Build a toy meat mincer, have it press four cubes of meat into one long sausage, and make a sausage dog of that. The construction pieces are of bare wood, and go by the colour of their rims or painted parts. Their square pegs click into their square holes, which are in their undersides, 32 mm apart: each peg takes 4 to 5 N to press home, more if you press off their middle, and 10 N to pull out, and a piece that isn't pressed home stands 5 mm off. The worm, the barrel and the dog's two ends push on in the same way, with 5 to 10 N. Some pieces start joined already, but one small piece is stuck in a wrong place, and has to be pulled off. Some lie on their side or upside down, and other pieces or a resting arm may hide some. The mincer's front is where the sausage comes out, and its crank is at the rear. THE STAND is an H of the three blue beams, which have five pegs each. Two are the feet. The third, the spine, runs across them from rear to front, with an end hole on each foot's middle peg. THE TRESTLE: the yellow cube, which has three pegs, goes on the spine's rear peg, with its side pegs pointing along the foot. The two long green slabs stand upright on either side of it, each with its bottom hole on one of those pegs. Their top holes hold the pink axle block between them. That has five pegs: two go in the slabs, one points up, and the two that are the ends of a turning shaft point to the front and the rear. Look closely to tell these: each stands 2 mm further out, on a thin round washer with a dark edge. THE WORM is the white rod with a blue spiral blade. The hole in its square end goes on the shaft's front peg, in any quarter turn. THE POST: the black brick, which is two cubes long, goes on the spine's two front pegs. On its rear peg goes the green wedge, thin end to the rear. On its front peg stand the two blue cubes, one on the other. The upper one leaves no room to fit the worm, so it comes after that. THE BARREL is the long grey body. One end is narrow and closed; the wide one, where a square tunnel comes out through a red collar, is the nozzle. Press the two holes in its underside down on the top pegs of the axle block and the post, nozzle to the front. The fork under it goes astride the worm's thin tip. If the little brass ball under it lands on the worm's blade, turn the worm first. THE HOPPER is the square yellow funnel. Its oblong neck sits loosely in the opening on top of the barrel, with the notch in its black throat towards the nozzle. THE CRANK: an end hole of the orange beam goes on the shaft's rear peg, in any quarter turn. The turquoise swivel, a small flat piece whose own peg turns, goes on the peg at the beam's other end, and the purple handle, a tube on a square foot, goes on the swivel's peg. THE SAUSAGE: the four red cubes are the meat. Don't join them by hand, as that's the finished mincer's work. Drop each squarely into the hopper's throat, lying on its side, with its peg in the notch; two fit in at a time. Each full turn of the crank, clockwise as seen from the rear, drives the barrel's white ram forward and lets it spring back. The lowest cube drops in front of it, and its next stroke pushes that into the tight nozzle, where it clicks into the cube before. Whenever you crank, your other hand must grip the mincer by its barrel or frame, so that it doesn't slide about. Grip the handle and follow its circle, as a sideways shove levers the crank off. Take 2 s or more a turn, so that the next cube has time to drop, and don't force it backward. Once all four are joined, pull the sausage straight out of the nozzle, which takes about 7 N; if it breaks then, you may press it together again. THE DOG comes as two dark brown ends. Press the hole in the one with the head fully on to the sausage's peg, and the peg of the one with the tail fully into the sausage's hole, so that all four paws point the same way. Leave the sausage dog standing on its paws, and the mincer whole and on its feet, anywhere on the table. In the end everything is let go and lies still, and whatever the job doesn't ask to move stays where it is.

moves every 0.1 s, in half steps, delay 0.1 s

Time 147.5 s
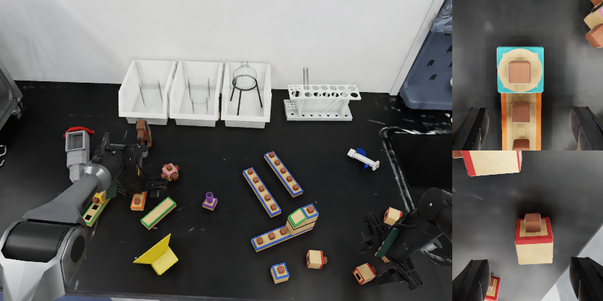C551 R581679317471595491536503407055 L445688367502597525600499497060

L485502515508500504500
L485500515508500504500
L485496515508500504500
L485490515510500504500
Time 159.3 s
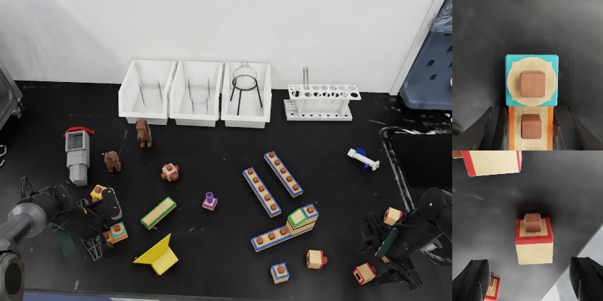C551 R581679317471595491536503407055 L428691335521597513548502412031

L506504498
L506504498
L506504498
L506504498
L506504498
L504504498
L504502498
L504502498
L504502498
L504502498
L504502498500500498526
L504500498500500498526
L502498498500500500520
L498496498
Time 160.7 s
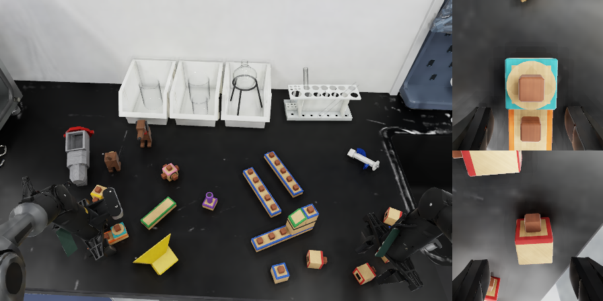C551 R581679317471595491536503407055 L429691335521597513548501412055

L496492498
L494488496
L490470496
L486452497504500500500
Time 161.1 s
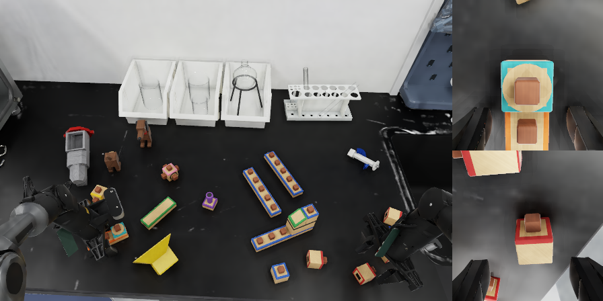C551 R581679317471595491536503407055 L429691334522597511548499412055

L480426507510500502500
L477406517514500503500
L480390543526498503500
L485382567536496500500
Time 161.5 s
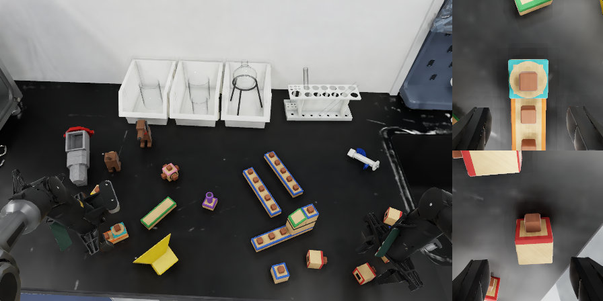C551 R581679317471595491536503407055 L429680336523596516547503412055

L494376586544496498500
L503372600550496494500
L517372607552496490495
L529372611553498485495
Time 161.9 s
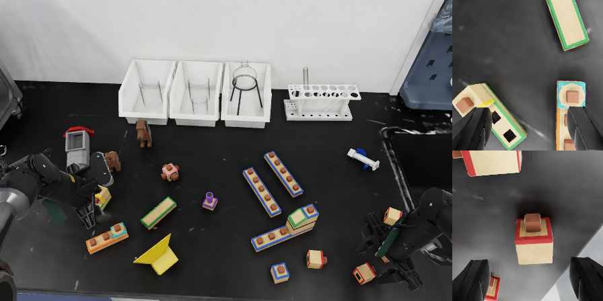C551 R581679317471595491536503407055 L429664350525590535549519415053

L537396604547498482493
L539420596539498478495
L538436590535496476500
L542458586529494473500
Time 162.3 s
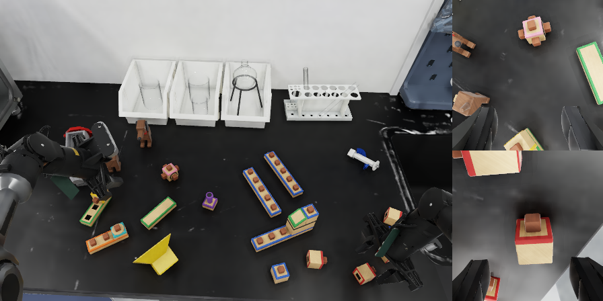C551 R581679317471595491536503407055 L437654364536580549552527419046

L546472582525494469500
L533474565521494475500
L526494551513492479500
L524510541509490480500
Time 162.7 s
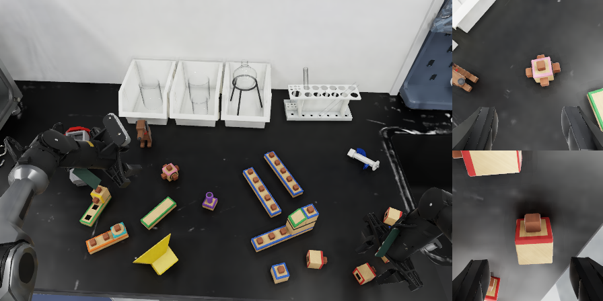C551 R581679317471595491536503407055 L445658373546572552556521420046

L524522539505490478500
L521534529499490480500
L517542519495490484500
L513538513495490486500
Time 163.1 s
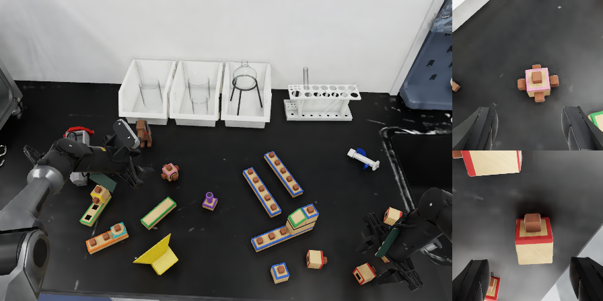C551 R581679317471595491536503407055 L450670377551570549561510421046

L509526512497492488500
L507514512502492490500
L505504512504494494500
L503496512504496496500
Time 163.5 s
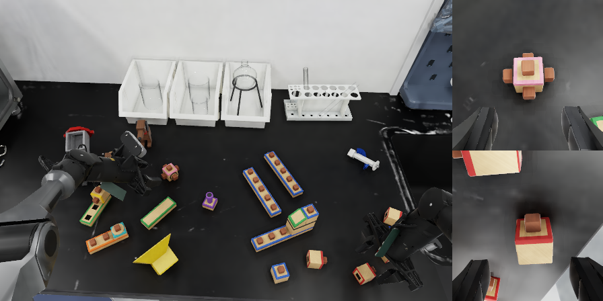C551 R581679317471595491536503407055 L452679377553571547564503423046

L503490512506496496500
L503484512506496496500
L501480514508496496500
L501478512508496496500
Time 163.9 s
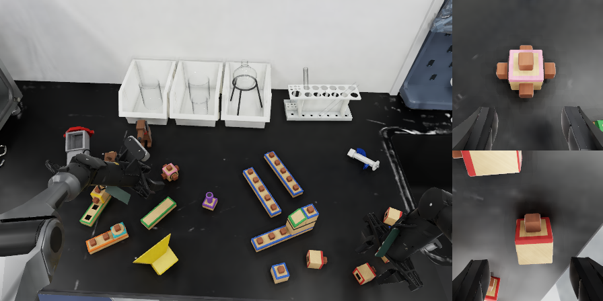C551 R581679317471595491536503407055 L453684377553572545565500424046

L501476514508498498500
L503476514508498498500
L503472514510498498500
L499464516510498498500
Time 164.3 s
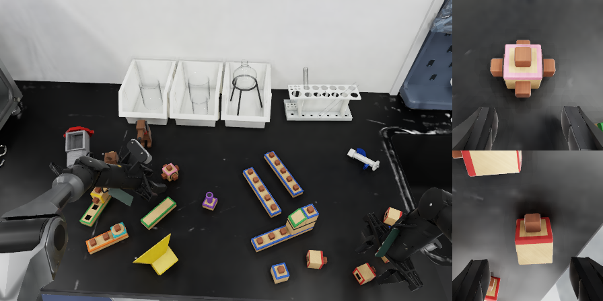C551 R581679317471595491536503407055 L454687377553572544565498424046

L497460514512498497500
L495458514512498497500
L495456514512498499500
L495458514512498497500
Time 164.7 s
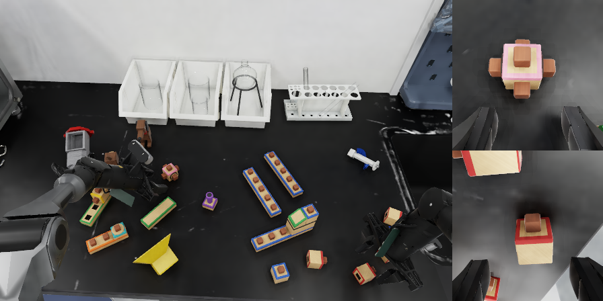C551 R581679317471595491536503407055 L454687377554572544565498424046

L495458514512498497500
L495456514512498499500
L495458512512498499500
L495458512510498500500
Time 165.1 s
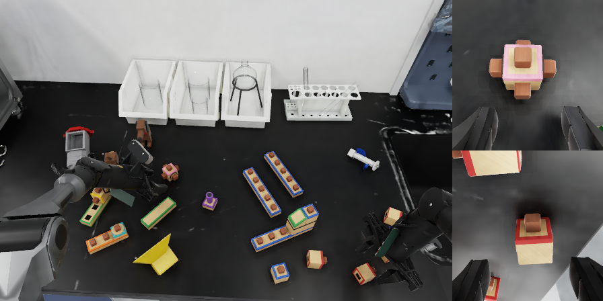C551 R581679317471595491536503407055 L454687377553572544565498424046

L495458512510500500500
L495458512512498497500
L497456512512498497500
L497458512512500499500
L495458512510498500500
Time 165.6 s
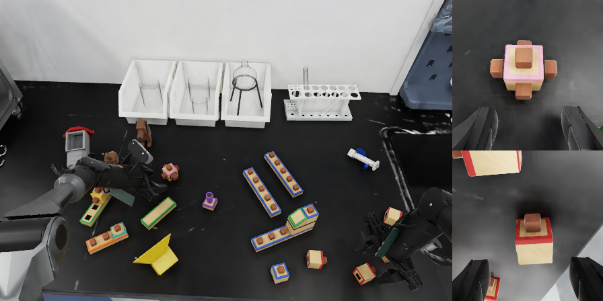C551 R581679317471595491536503407055 L454687377553572544565498424046

L500500500500500500500
hold
L498492502
L496474506506498500500
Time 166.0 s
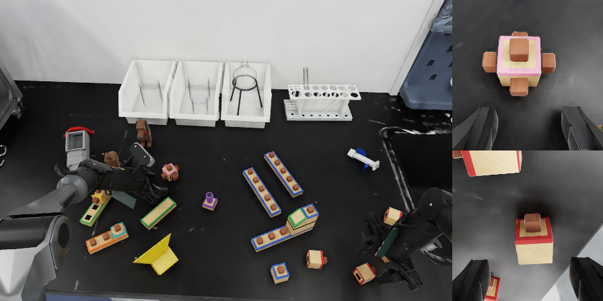C551 R581679317471595491536503407055 L455690377554573542565497424046

L496474506
L494468508508498500500
L490456510512498499500
L489450513512498501500
L491452512512500501500
L491452512512498499500
L491452512512498499500
L491452512512498499500
L491452512512498499500
L491452512512498499500
L491452512512498499500
L491452512512498499500
L492458510510500500500
L494470508508500500500
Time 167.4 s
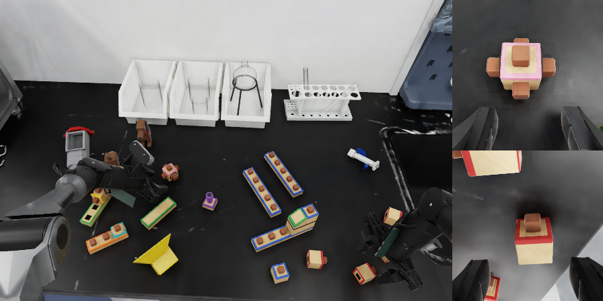C551 R581679317471595491536503407055 L455686377553572545565499424046

L496482506
L498486504
L498486504
L498488504
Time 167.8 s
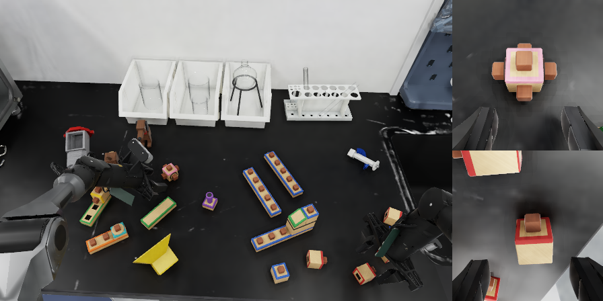C551 R581679317471595491536503407055 L454686378553572545565500424046

L498488504
L498488504
L498488504
L498488504
L500488504
L500490504
L500492502
L500494502
L500494502
L500494502
L500494502
L500494502
L500494502
L502496502
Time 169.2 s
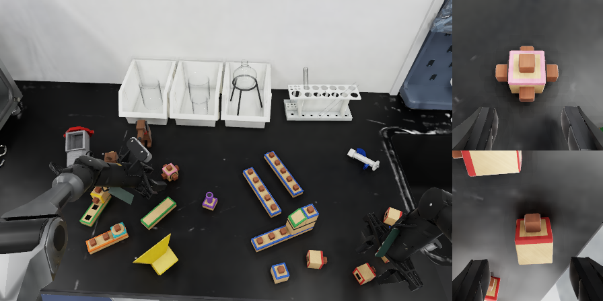C551 R581679317471595491536503407055 L454685378553571546565501424046

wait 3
L504502502
L506504504
L508512508
L510518510
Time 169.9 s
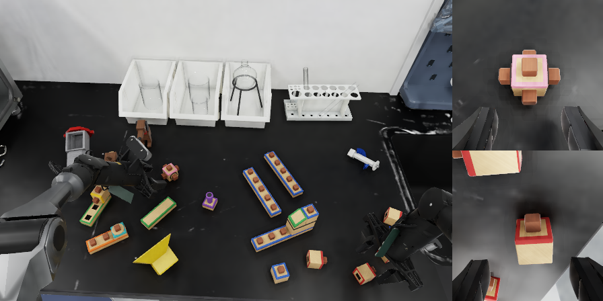C551 R581679317471595491536503407055 L454684379553570547565501424046

L514524509
L514528507
L512528507
L512528509500500500500
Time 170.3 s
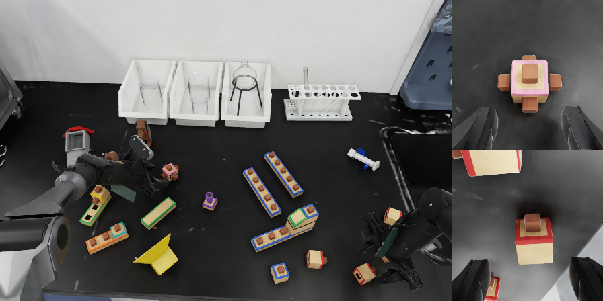C551 R581679317471595491536503407055 L456685380554570547565501424046

L510526510
L508522508500500500460
L506520504498500500460
L504516502498498502470
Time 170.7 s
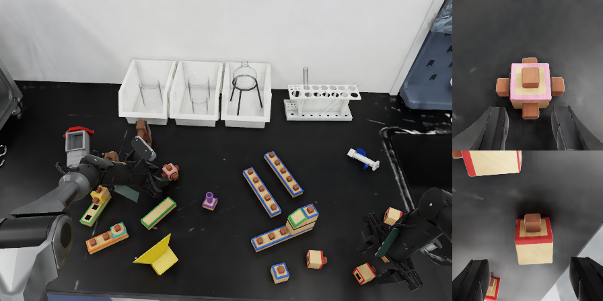C551 R581679317471595491536503407055 L456687381555569547565501424013

L504516502498500502488
L504516502498500502489
L504516500498500502489
L504516500
L504516500
L504516500
L504516500
L504516500
L504514500
L502514498
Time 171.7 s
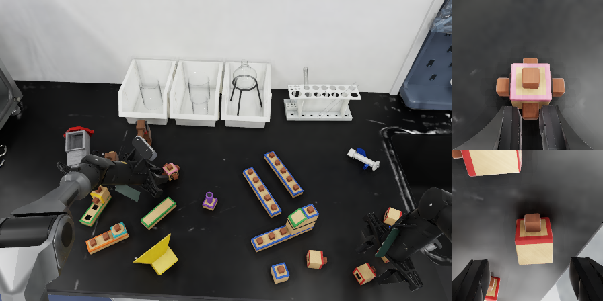C551 R581679317471595491536503407055 L457687382554569548565502424012

L502514498
L502514496
L502514496
L500514496
L502514496
L502514496
L500512496
L500514496
L502518496496498500514
L502520496494498500514
L502522496494498500510
L502516496
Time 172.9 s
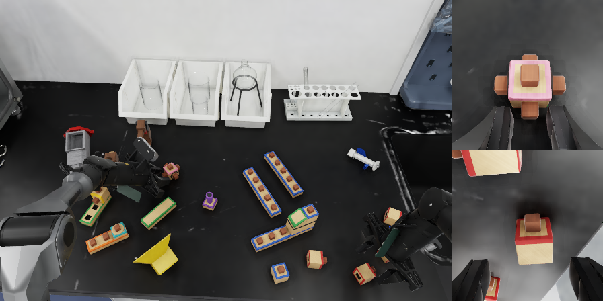C551 R581679317471595491536503407055 L457689382554570547565501424025

L504510500498500500500
L504508502498502502500
L504506500
hold
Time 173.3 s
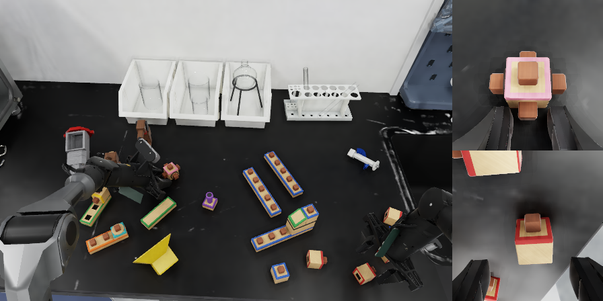C551 R581679317471595491536503407055 L458690382554570546564501424025

L500504498
hold
L500502498
L500504496
L500504496
L500504496
L500504496
L500504496
L500504496
L500504496
L500502496
L500498498
L498494498500502500500
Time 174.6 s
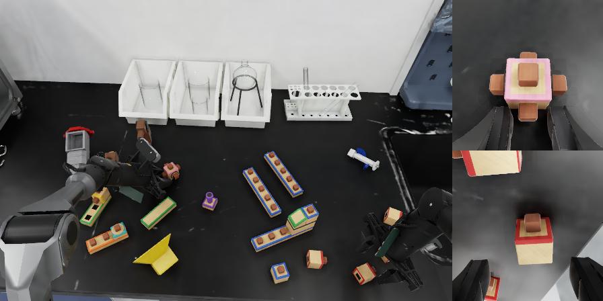C551 R581679317471595491536503407055 L458690382554571546565501424025

L498494498
L500494498
L500494498
L498496498
L498496498
L500494498
L500494498
L500496498
L500496498
L500496498
L498494498
L498496498
L500496498
L500496498502502500475
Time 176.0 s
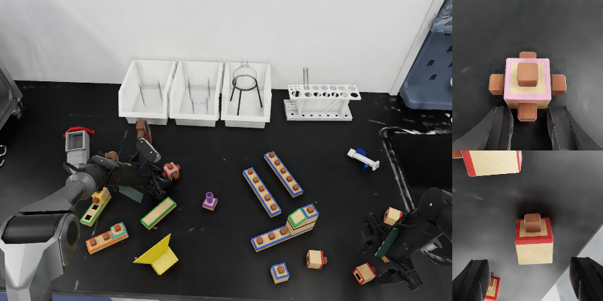C551 R581679317471595491536503407055 L458690382554571546564501424025

L498496498502502500475
L498496498500502500488
L498496498500500500488
L498496498500500500488
L498496498
L498496498
L498496498
L500496498
L498496498
L498496498
L500496498
L498496498
L498496498
L500496498
L500496498
L498496498
L498496498
L500496498
L498496498
L498496498
L500496498
L500490498
L498484498
L496466500500496496490
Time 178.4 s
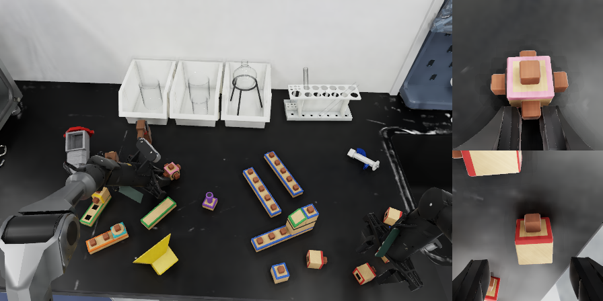C551 R581679317471595491536503407055 L458690382553571546564501423013

L494448500498492494490
L484430505495482488490
L478420509495472484490
L470420509493464478490
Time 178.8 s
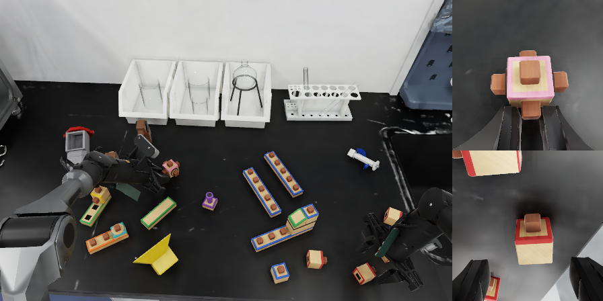C551 R581679317471595491536503407055 L457683381553571546569495428013

L464426510491458476490
L462434508489456473490
L462442504487456473490
L462448502487456473490
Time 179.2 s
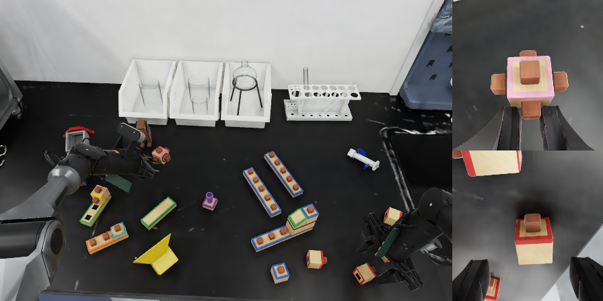C551 R581679317471595491536503407055 L453673383551567553582481445013

L462452502487456471490
L462456502487456471490
L462460500487456471490
L462462500486456469490
